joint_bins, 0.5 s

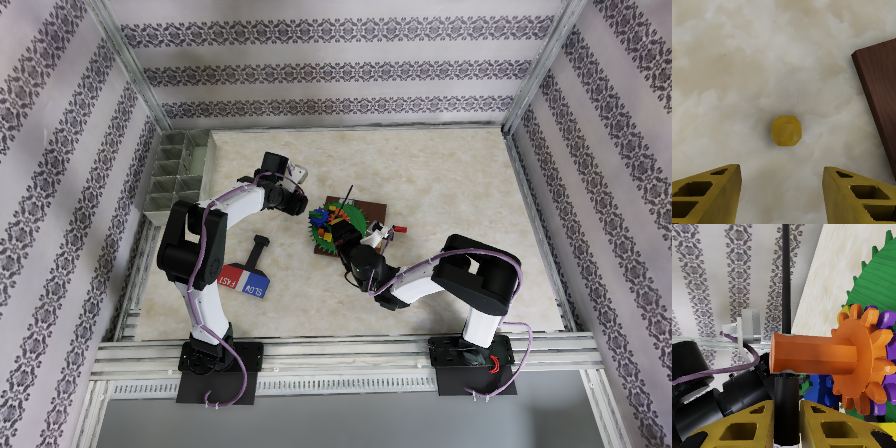R joints 62 103 33 60 37 88, 293 17 138, 91 40 -13, -7 -16 -98, 12. L joints -17 107 69 -20 7 8, 419 139 62, 44 -28 -85, -50 -87 2, 40. Camera -177 22 957, 50 0 -87, -2 -100 -1

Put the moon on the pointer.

128 128 128 128 128 128 0 127 130 129 127 127 128 110
